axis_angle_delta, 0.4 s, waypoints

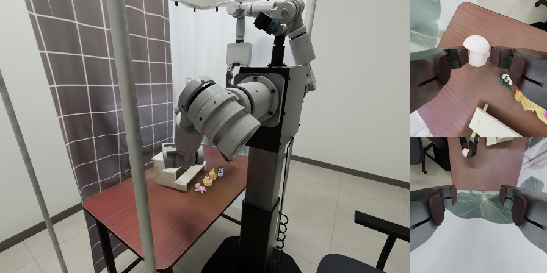R 373 -411 491, 0 4 -100, 100 -1 0, 101. L 292 -214 102, -19 -51 -84, -53 77 -35, 46. Camera -249 797 651, 55 -76 -34, -81 -59 0

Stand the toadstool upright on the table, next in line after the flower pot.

right position: 0.0 0.0 0.0; rotation: -0.19 0.98 0.04 0.1
left position: -1.3 -5.1 0.5; rotation: -0.46 0.61 0.65 35.1; gripper: 4.6
